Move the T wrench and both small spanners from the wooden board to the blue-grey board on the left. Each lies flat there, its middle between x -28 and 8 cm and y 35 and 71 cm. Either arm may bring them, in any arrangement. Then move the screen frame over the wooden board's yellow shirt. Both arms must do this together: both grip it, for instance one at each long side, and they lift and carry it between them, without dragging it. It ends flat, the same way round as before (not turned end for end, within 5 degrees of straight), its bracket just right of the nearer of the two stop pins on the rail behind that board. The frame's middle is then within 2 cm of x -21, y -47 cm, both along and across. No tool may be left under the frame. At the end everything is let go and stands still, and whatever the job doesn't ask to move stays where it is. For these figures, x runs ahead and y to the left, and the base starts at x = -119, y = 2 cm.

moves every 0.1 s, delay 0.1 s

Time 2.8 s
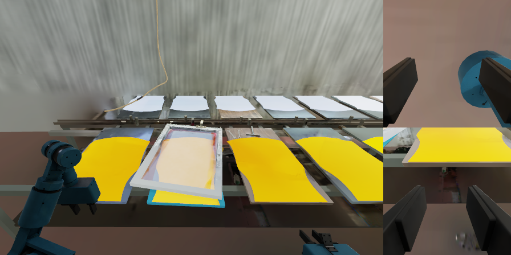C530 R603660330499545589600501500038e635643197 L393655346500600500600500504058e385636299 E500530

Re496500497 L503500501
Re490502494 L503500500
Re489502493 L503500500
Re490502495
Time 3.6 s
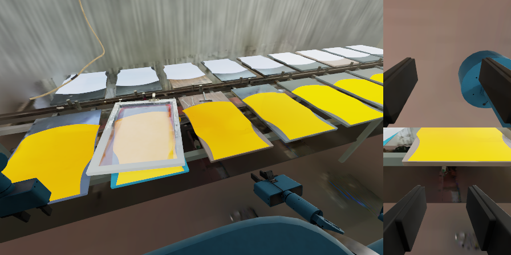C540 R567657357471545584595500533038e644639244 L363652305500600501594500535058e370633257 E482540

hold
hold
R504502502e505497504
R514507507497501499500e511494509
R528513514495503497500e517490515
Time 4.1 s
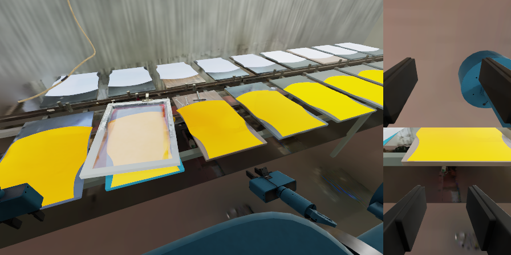C540 R565658359469546583594500534038e645638248 L362652302500600501593500537058e369633255 E480540

R541515521494505496500e524485520
R554514526493507496500e529479524
R564510531492508495500e533473527
R573503534492510495500e535468530
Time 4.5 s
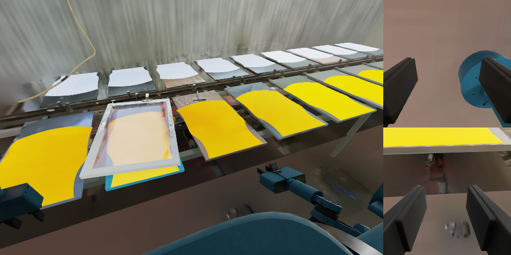C540 R585665368479556580596499526038e656631257 L362652302500600501593500537058e369633255 E480540

R577492536493512496500e535463529
R578483536494513497500e533459528
R576473534496513499500e531456525
R570467530497513500500e526456522
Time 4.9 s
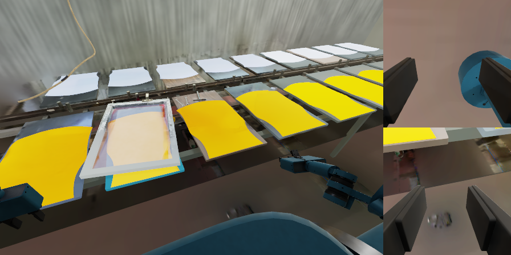C540 R621660385498566575600497506038e670614270 L362652302500600501593500537058e369633255 E480540

R561463526497513501500e522458520
R550462521498511501500e517462517
R540463517500509501500e513467512
R528470512500507501500e509474508
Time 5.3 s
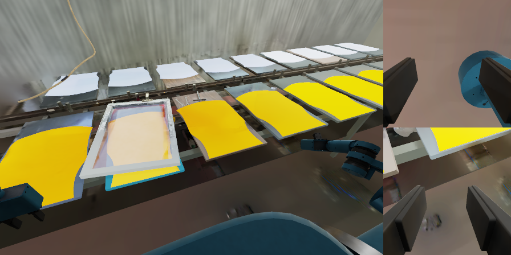C540 R642647393508569572600499491038e678599276 L362652302500600501593500537058e369633255 E480540

R515483506500504501500e505485504
R506492503e502494501
R502498501
hold
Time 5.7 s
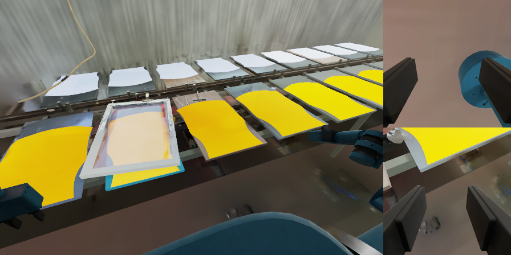C540 R648641396511569571599500485038e680593279 L362652302500600501593500537058e369633255 E480540

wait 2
B505502502
B509503503
B514505504
B517506505
B518506505
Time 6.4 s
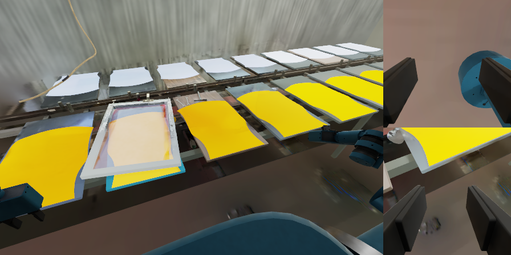C540 R648641396511569571599500485038e680593278 L362652302500600501593500537058e369633255 E480540

B518506505
B518506505
B518507505
B518507506
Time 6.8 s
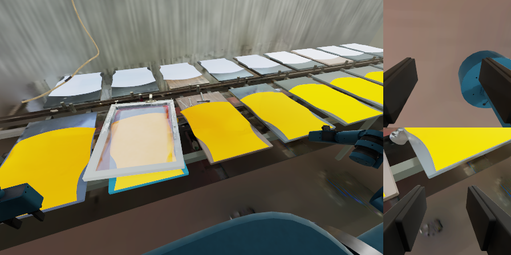C540 R648641396511569571599500485038e680593278 L362652302500600501593500537058e369633255 E480540

B518507506
B518506506
B518506505
B519506505
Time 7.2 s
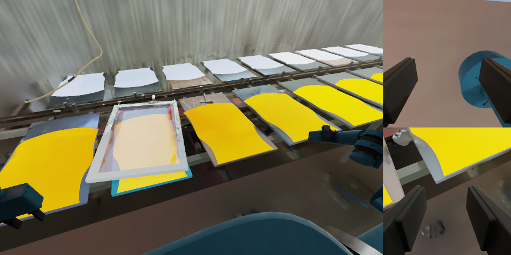C540 R648641396511569571599500485038e680593278 L362652302500600501593500537058e369633255 E480540

B519507505
B519507505
B518507506
B518506506
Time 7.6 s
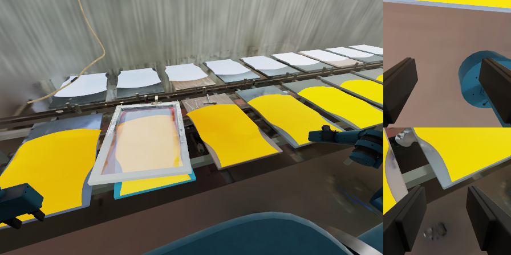C540 R648641396511569571599500485038e680593278 L362652302500600501593500537058e369633255 E480540

B518506506
B518506505
B518506505
B518507505
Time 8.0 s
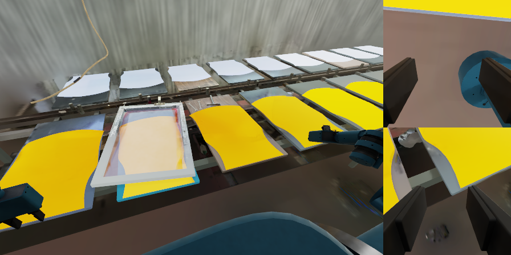C540 R648641396511569571599500485038e680593278 L362652302500600501593500537058e369633255 E480540

B518507505
B518507505
B518506506
B518506506
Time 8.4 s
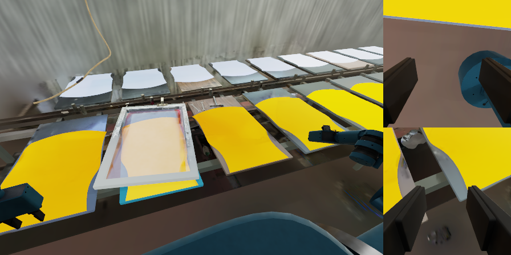C540 R648641396511569571599500485038e680593278 L362652302500600501593500537058e369633255 E480540

B518506506
B518506505
B519507505
B519507505
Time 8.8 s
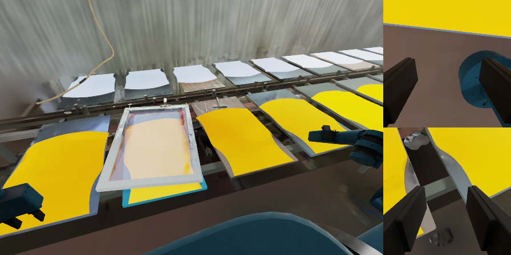C540 R648641396511569571599500485038e680593278 L362652302500600501593500537058e369633255 E480540

B519507505
B518507506
B518506506
B518506505
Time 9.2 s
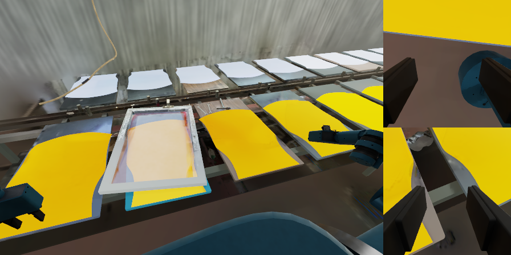C540 R648641396511569571599500485038e680593278 L362652302500600501593500537058e369633255 E480540

B518506505
B518506505
B518506506
B518506506
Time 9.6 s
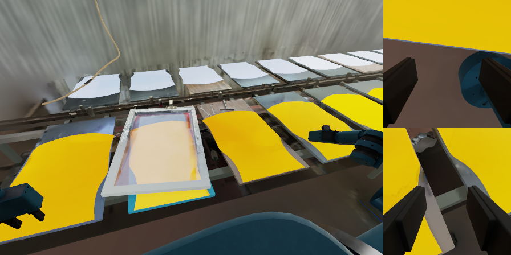C540 R648641396511569571599500485038e680593278 L362652302500600501593500537058e369633255 E480540

B518507506
B518507506
B519507505
B519506505
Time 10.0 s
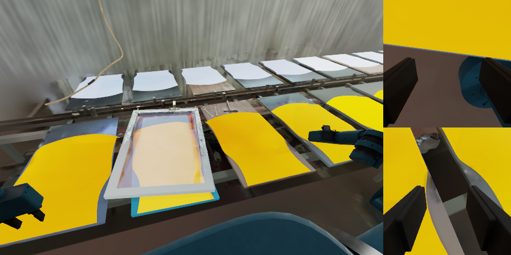C540 R648641396511569571599500485038e680593278 L362652302500600501593500537058e369633255 E480540

B519506505
B518506505
B518506506
B518507506
